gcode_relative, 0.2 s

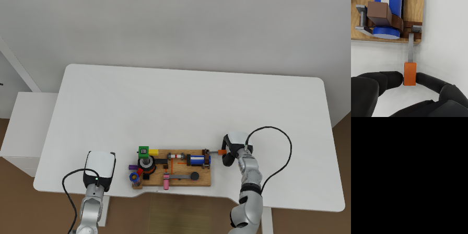R 426 -224 40, 2 27 -96, 100 5 3, 16, tips -11 96 188, -10 128 191, -17 98 120, -37 101 116, -58 103 121. L 324 195 177, 41 8 -91, 90 -19 39, 19, tips -6 87 196, -5 121 200, 5 92 124, 26 97 121, 46 101 126. Camera -3 -30 1193, 45 0 -89, 0 -100 0

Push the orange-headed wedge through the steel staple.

T1 G91 G1 X-0.2 Y0.1 Z0.7 A0.0 B0.0 C0.0 S0.0
T2 G91 G1 X1.8 Y12.5 Z-4.1 A4.1 B1.3 C1.6 S26.4
